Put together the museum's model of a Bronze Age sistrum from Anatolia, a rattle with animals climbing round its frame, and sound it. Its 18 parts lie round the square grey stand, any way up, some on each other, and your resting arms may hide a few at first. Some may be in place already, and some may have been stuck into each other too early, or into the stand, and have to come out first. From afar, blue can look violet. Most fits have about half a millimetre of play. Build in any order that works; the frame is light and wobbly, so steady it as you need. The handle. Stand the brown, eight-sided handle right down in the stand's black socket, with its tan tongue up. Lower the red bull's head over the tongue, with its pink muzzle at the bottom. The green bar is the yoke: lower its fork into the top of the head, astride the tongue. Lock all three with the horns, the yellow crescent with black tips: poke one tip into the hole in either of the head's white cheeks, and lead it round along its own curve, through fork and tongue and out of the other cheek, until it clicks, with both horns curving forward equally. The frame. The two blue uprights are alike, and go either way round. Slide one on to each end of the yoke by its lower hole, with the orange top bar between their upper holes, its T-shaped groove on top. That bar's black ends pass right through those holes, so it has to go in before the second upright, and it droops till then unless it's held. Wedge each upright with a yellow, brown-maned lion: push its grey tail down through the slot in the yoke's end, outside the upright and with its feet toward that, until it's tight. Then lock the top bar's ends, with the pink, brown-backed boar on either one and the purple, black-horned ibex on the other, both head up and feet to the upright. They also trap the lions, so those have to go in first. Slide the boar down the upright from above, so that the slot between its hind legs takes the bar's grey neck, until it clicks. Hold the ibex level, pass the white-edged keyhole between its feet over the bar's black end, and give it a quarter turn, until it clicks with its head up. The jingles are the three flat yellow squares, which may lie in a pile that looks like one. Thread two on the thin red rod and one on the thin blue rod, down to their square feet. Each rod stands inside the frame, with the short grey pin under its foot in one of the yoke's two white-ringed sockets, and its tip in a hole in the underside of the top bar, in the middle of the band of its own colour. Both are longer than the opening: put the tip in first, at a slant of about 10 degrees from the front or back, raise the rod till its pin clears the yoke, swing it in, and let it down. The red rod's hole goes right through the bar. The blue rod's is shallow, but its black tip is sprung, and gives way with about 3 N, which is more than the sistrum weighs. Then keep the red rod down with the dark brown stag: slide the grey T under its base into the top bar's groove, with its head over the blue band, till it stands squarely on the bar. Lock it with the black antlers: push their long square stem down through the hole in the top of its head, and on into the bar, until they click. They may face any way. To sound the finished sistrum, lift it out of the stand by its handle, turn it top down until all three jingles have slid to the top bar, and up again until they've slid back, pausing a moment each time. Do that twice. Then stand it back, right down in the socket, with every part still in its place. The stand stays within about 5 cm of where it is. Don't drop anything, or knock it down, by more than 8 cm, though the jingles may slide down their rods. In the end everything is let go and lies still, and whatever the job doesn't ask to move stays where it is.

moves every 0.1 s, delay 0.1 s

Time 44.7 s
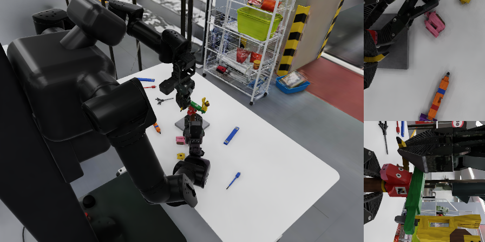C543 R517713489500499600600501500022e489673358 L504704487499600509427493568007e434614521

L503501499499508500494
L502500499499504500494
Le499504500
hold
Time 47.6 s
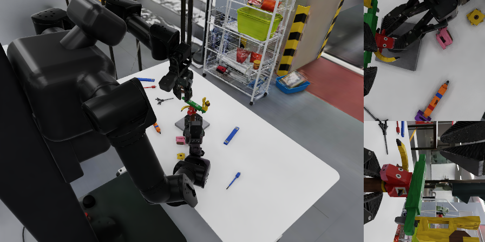C543 R517713489500499600600500500022e489673358 L504689483506598520413496549023e433611522

L493516492505486495500
L495521499503492498500
L497521501e505500496
L500512504e503495499
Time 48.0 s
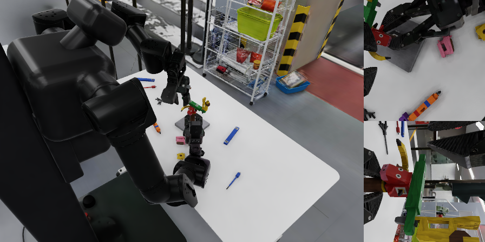C543 R517713489500499600600501500022e489673358 L502694481508596526405499533024e437615519

L500502504
hold
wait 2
L502506501501496500500
L503512502501493500500
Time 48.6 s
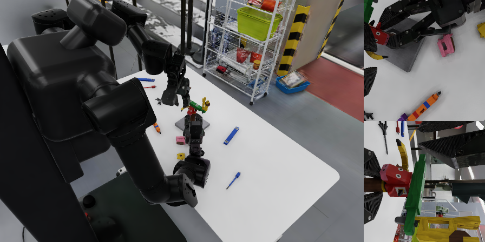C543 R517713489500499600600500500022e489673358 L502696482508596527405499531024e438614519

L501516502501495501500
L500515503500497501500
L501512503
L500510503e502499498
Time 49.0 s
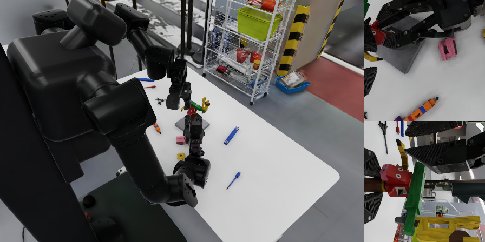C543 R517713489500499600600500500022e489673358 L503701483506596528403498525024e440616517

L500506502e503497499
L500501502
L501500501501500500476
L500500500500500500476
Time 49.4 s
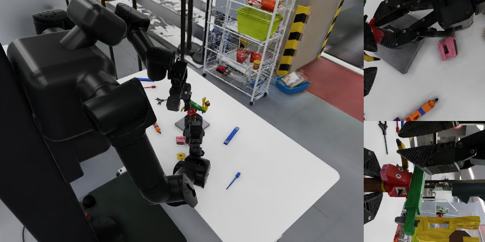C543 R517713489500499600600500500022e489673358 L503703483505596528403498525020e440616517

L500500501500500500484
hold
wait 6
L501500500500501500496
R499500501 L501500500499503501496
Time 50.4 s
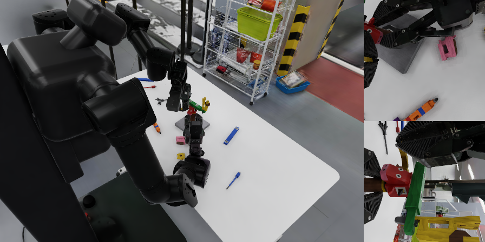C543 R517713489500499600600500500022e489673358 L503704483505596528403498525006e440616517

L501500500499506501496
L501500500498508501496
L502500501499512501496
L502500502499515500496
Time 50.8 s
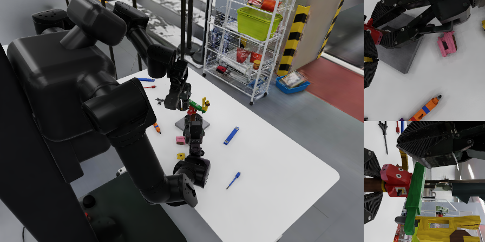C543 R517713489500499600600500500022e489673358 L503703484506596526406497535006e439615518

L502500501500511500496
L502500502500511500496
L503500502500515500496
L502500502499512500496
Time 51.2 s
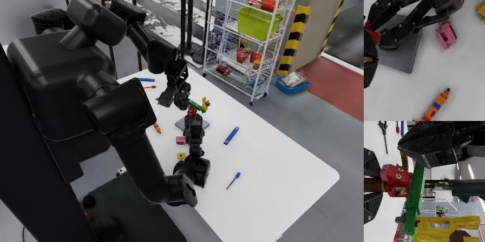C543 R517713489500499600600501500022e489673358 L504703485510596524414496551006e436612521

L503500502500512500496
L504500502500514500496
L503500501500512500496
L503500501499512500496
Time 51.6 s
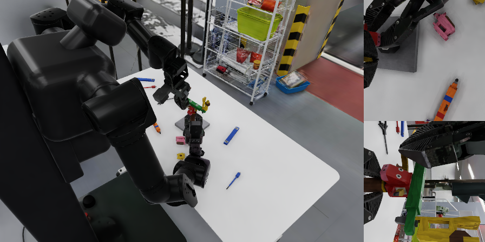C543 R517713489500499600600501500022e489673358 L505703486514597522425496566006e433609523

L504500502499515500496
L504500501500512499496
L504500500500510499496e497501502
L503500500499511500496e497501501
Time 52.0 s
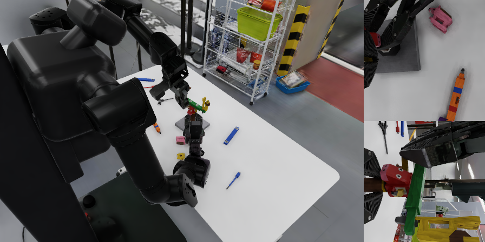C543 R517713489501499600600501499022e489673358 L506703487518597519440496580006e432607524

L503500499499506500496
L502500498
L501500498
L501500498
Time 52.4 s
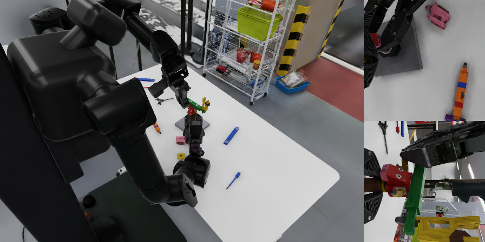C543 R517713489501499600600501499022e489673358 L506703488519597517444496582006e431607524

L501500498
L501500498
L501500498
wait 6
L501500500499502501496
L500500501498504502496
L501500501498506501496
L501500501499508500496
L501500500500505500496
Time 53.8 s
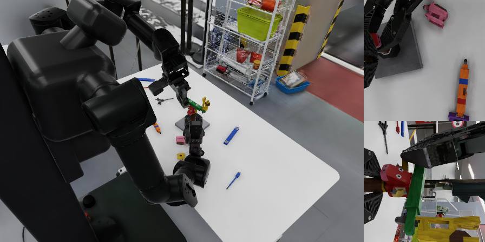C543 R517713489501499600600501499022e489673358 L507703488519597514450497586005e431606524

hold
hold
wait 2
L499500499499500500514
L499500499499500500512
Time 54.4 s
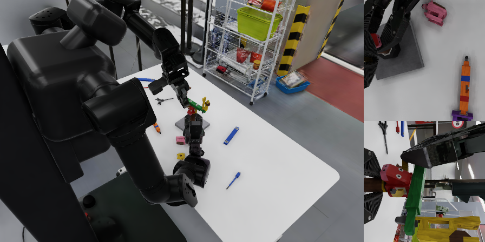C543 R517713489501499600600501499022e489673358 L507703488519597514452497588006e431605524

L499500500500500500509
hold
hold
hold
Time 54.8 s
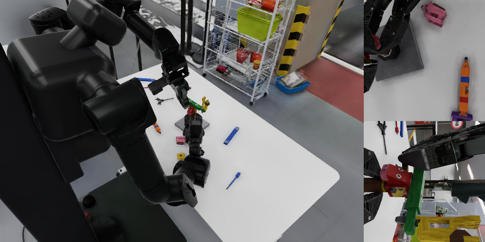C543 R516713489500498600600500500022e489673358 L507703488519597513452497588016e431605524

hold
L499496500
L499492499
L498485498
L498481498
L499482498
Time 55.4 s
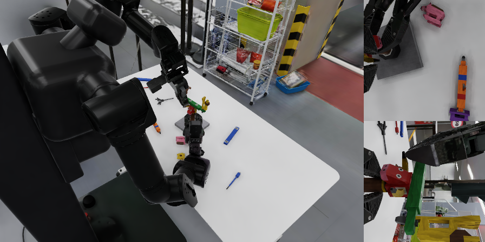C543 R516713489500498600600500500022e489673358 L506700487519597514452497588016e430604525

L499486498
L499492498
L500497499
hold
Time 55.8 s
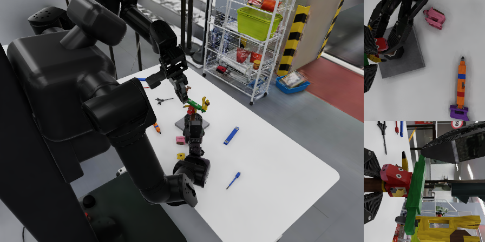C543 R516713489500499600600500500022e489673358 L505695487519597514452497588016e429601525

hold
R500500500500501500520 L499493499
R500500500500501500520 L498487498
R500500499501500500517 L498484498
R501501499500500500507 L498484498
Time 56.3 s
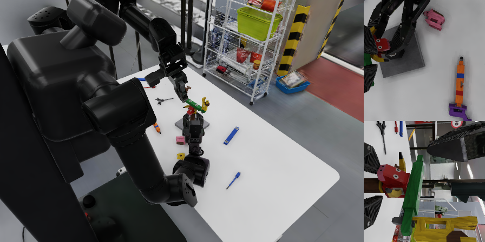C543 R516713489500498600600500500036e488673358 L504692486519597514452497588016e428600525

R502501499 L499490498
R502499499 L500496499
R501501493
R501501487
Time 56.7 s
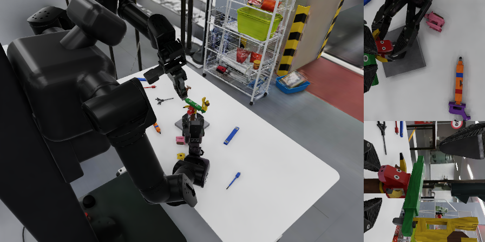C543 R516713489500498600600500500040e489673357 L504689486519597514452497588016e428598526

R501499475500499500500
R501497467499498499500
R502488463494491497486
R500477464490484496486
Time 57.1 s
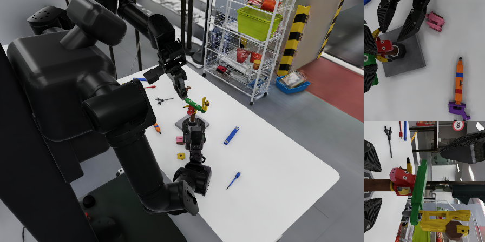C543 R516713478497501600600500503038e491669348 L504689486519597514452497588016e428598526

R507461467487477493489
R510454470484472491500
R529450483484472490500
R540454494484473491500
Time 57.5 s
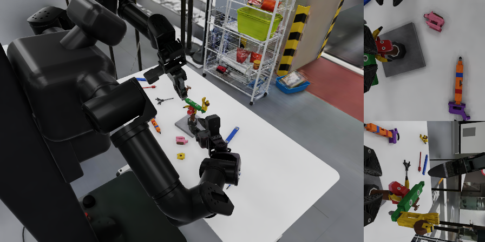C543 R518700464463525590592496539027e508652336 L504689486519597514452497588016e428598526

R546459504487478492500
R546466509489482493500
R526483515492486496500
R513493520495491497500e511498543
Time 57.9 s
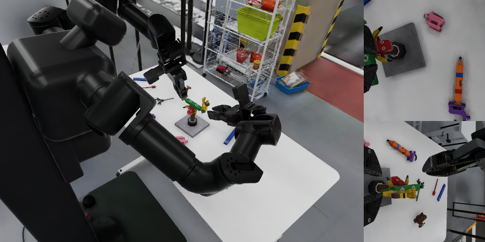C543 R534686465441544567575498567026e523643350 L504689486519597514452497588016e428598526

R498504515496495499500
R493505513
R496505506
R498502502
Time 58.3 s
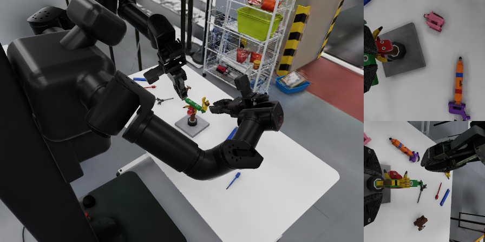C543 R534686470438548562570500571026e525643361 L504689486519597514452497588016e428598526

hold
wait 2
R496504502501500500500
R492508505
R489509507501500500500
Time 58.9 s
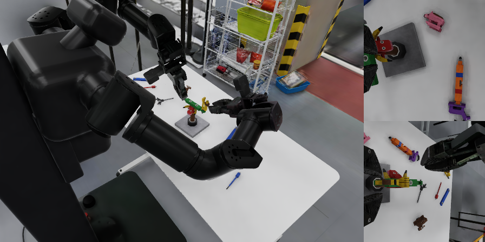C543 R533687471438548562570499571026e525644361 L504689486519597514452497588016e428598526

R489507508
R491506507
R492505506
R495503503
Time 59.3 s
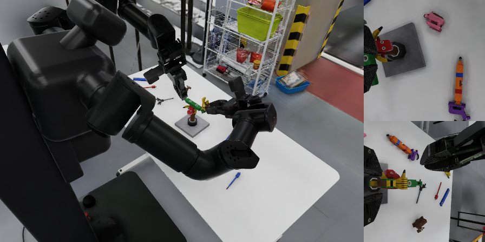C543 R530690474438548562571499571026e524645362 L504689486519597514452497588016e428598526

R498501500
R499500500501500500473
R498500500501500500473
R499500500500500500483
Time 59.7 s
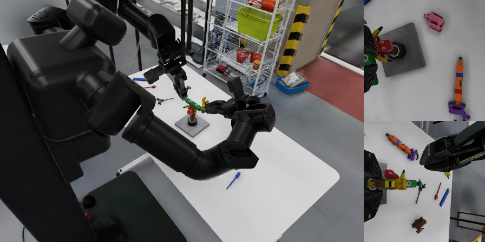C543 R529690475438547563570499571013e524646362 L504689486519597514452497588016e428598526

R500500500500500500493
R500500500500500500493
R500500500500500500493
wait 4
R500497500
R500494500
R501490500
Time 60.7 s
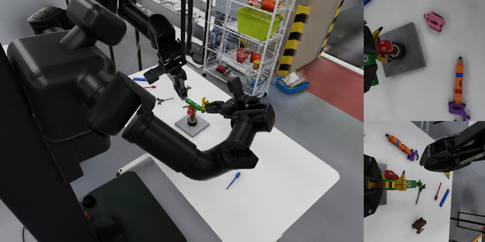C543 R529690474438548562570499571008e524646362 L504689486519597514452497588016e428598526

R501486501
R501482501
R501481502
R501488500
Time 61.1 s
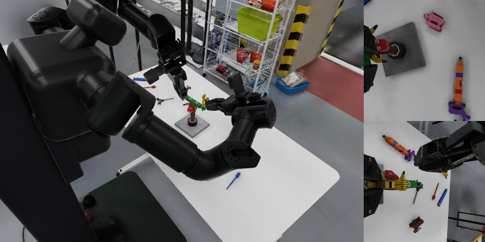C543 R529686474438548562571499571008e524644361 L504689486519597514452497588016e428598526

R500490500
R500494501
R500496501
R500498501
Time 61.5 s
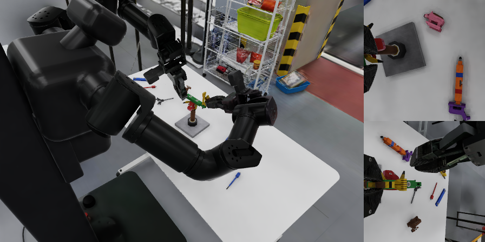C543 R529683474438548562571499571008e525643360 L504689486519597514452497588016e428598526

R500498501
R500498501
R500498501
R500498500
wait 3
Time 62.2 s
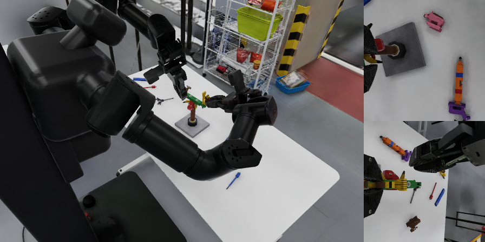C543 R529683474438547563571499571008e525643360 L504689486519597514452497588016e428598526

hold
R501502500
R500504500
R500505500
R499507500
R499508500
R499508499
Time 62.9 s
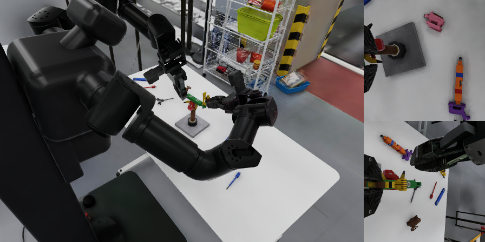C543 R530684475438547563571498571008e525644361 L504689486519597514452497588016e428598526

R499508499
R499508499
R498508500
R498508500
